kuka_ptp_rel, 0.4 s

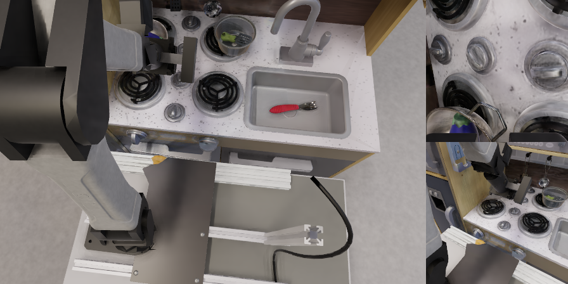R joints 5 105 49 3 4 96, 420 68 132, 59 -2 -80, -80 3 -60, 2. Camera -4 -143 703, 35 3 -94, 10 -100 0

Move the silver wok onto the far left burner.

PTP_REL {A1 0.23, A2 5.87, A3 5.37, A4 1.01, A5 0.33, A6 0.05}
GRIP(0.0)
